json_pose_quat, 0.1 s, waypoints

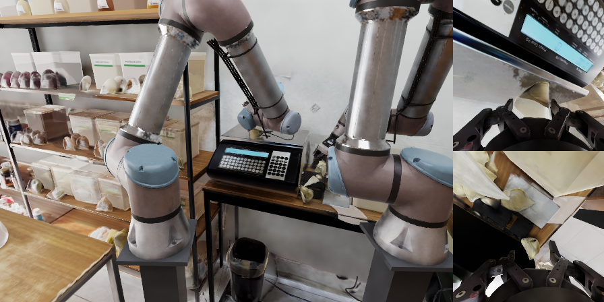R 385 -199 118, 9 36 -93, -97 -20 -17, 84. L 635 13 226, 73 10 -67, -14 99 -1, 87. Camera -543 124 578, 93 3 -37, 3 -100 0
{"right": {"position": [0.385, -0.199, 0.118], "rotation": [0.171, -0.770, 0.609, 0.080], "gripper": 0.084}, "left": {"position": [0.635, 0.013, 0.226], "rotation": [0.404, -0.065, 0.912, 0.025], "gripper": 0.087}}

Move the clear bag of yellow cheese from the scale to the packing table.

{"right": {"position": [0.383, -0.197, 0.117], "rotation": [0.148, -0.625, 0.762, 0.084]}, "left": {"position": [0.645, 0.015, 0.215], "rotation": [0.405, -0.066, 0.912, 0.025], "gripper": 0.084}}
